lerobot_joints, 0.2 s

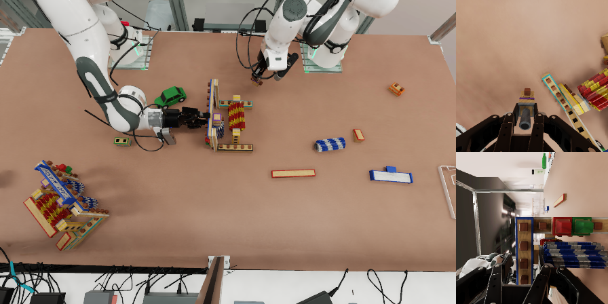R joints 20 33 5 -125 111 101 -72, 444 -56 175, -1 100 0, 0 0 -100, 53. L joints -41 -8 -14 -150 -24 143 -91, 227 148 163, -13 -14 -98, 80 -60 -2, 31. Camera 839 24 935, -32 0 -95, -1 100 0
{"right_j1.pos": 20.2, "right_j2.pos": 33.5, "right_j3.pos": 4.7, "right_j4.pos": -124.8, "right_j5.pos": 110.6, "right_j6.pos": 100.5, "right_j7.pos": -71.6, "right_grip.pos": 61, "left_j1.pos": -40.9, "left_j2.pos": -7.8, "left_j3.pos": -13.9, "left_j4.pos": -149.7, "left_j5.pos": -23.5, "left_j6.pos": 142.6, "left_j7.pos": -90.9, "left_grip.pos": 35}

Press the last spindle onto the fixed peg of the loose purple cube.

{"right_j1.pos": 20.2, "right_j2.pos": 33.5, "right_j3.pos": 4.7, "right_j4.pos": -124.8, "right_j5.pos": 110.6, "right_j6.pos": 100.5, "right_j7.pos": -71.6, "right_grip.pos": 61, "left_j1.pos": -43.4, "left_j2.pos": -1.0, "left_j3.pos": -15.9, "left_j4.pos": -147.5, "left_j5.pos": -27.4, "left_j6.pos": 148.1, "left_j7.pos": -88.1, "left_grip.pos": 0}
